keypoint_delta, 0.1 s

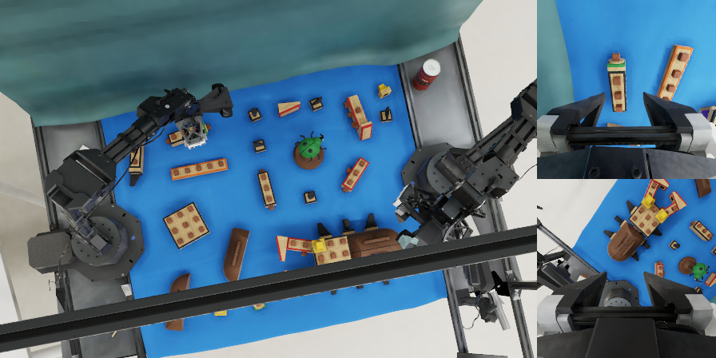R 301 1044 116, -16 98 -15, -79 -4 62, 55. L -214 1310 418, 0 100 0, 33 0 -94, 56. Camera 1399, 0 98 21, 100 0 0

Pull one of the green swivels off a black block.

R501495502501499493494498499 L484523513501500505500500495
